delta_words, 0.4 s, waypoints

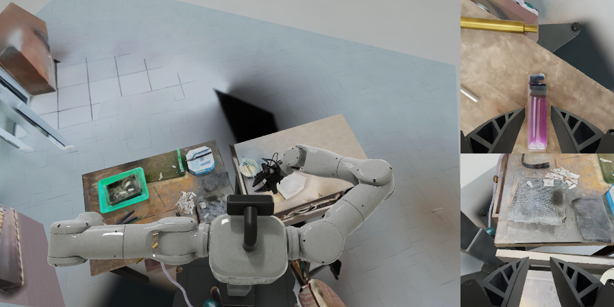R 129 1197 507, -61 77 -20, -30 0 95, 24. L -487 1324 261, 16 98 -13, -62 0 -78, 38. Camera 1347, 0 87 50, 100 0 0

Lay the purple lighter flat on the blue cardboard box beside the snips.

R tipaway 0 open 1 L right 2 down 8 near 1 tipaway 0 close 1
